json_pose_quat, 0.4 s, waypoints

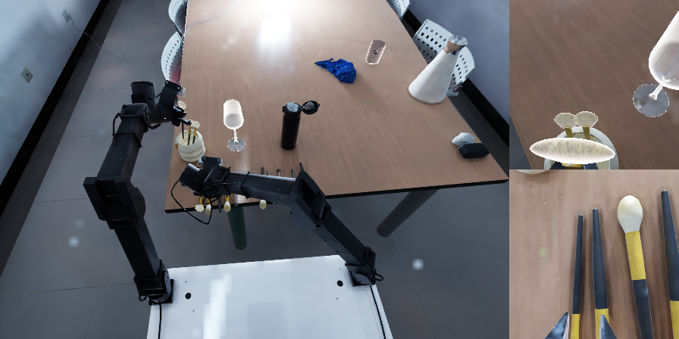R 322 166 72, 55 19 -81, -6 -96 -27, 19. L 526 229 238, 67 -39 -63, -56 -83 -8, 7. Camera -179 22 881, 57 -3 -82, -8 -100 -2
{"right": {"position": [0.322, 0.166, 0.072], "rotation": [0.123, -0.949, 0.071, -0.282], "gripper": 0.019}, "left": {"position": [0.526, 0.229, 0.238], "rotation": [0.090, 0.857, -0.280, 0.423], "gripper": 0.007}}

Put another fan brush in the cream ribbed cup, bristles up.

{"right": {"position": [0.323, 0.177, 0.059], "rotation": [0.066, -0.945, 0.037, -0.319], "gripper": 0.018}, "left": {"position": [0.549, 0.232, 0.233], "rotation": [0.087, 0.892, -0.230, 0.378], "gripper": 0.000}}
